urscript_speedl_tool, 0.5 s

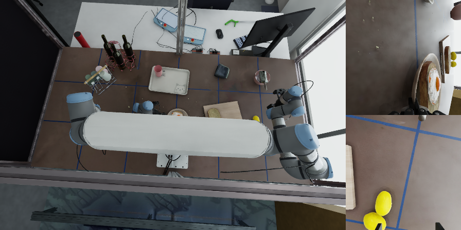R 838 1391 460, 4 99 -10, 99 -2 15, 88. L -34 1559 437, 81 57 -11, 57 -82 -8, 5. Camera 1584, 1 96 28, 100 -1 0

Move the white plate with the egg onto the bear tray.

speedl(in_tool([0.000, 0.000, 0.000, 0.00, 0.00, 0.00]), a=5) # right
rq_move(0) # right
speedl(in_tool([-0.001, 0.082, -0.058, 0.00, 0.00, 0.00]), a=5) # left
rq_move(255) # left
